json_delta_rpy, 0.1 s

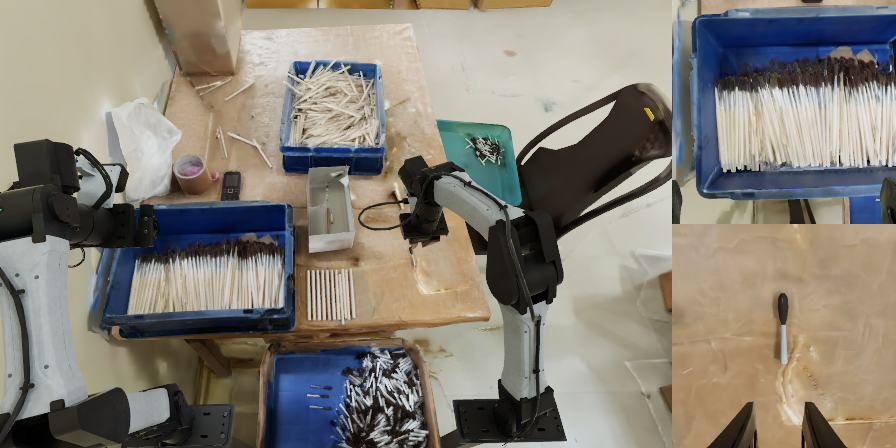R 390 -189 90, 0 -1 -100, 8 -100 1, 24. L 270 376 355, 48 0 -88, 2 -100 1, 98. Camera -112 26 950, 55 -2 -84, -2 -100 1

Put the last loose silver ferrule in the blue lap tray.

{}
